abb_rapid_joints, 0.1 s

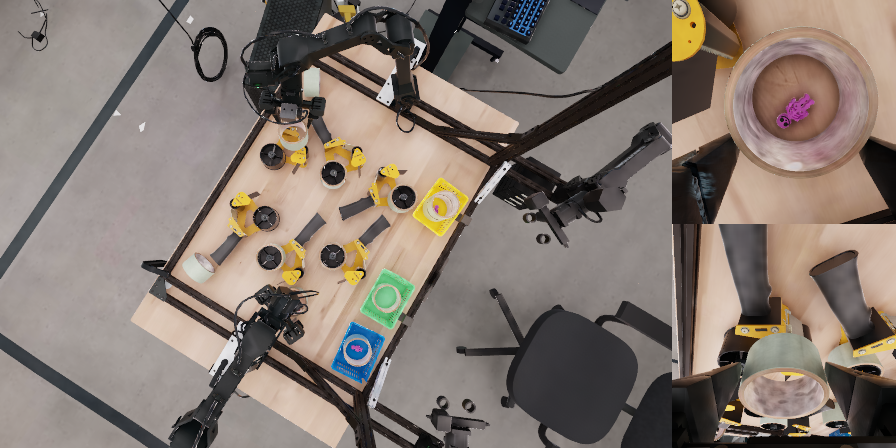R joints -52 105 83 -62 -24 -74, 242 -181 126, -16 38 -91, -91 -41 -1, 79. L joints -2 56 26 -51 3 20, -16 309 39, -6 -16 -99, -93 38 -1, 79. Camera -53 80 1090, 4 -7 -100, -86 -51 0
T_ROB_R: MoveAbsJ [-51.7,105.0,83.5,-61.7,-23.8,-74.0], vmax, fine, tool0;
T_ROB_R: g_MoveTo 79.2;
T_ROB_L: MoveAbsJ [-1.9,55.9,26.4,-51.2,3.5,19.7], vmax, fine, tool0;
T_ROB_L: g_MoveTo 79.0;

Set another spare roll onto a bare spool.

T_ROB_R: MoveAbsJ [-49.8,116.2,98.5,-63.9,-25.5,-72.1], vmax, fine, tool0;
T_ROB_R: g_MoveTo 38.4;
T_ROB_L: MoveAbsJ [-1.9,56.1,26.5,-51.1,3.5,19.8], vmax, fine, tool0;
T_ROB_L: g_MoveTo 38.5;
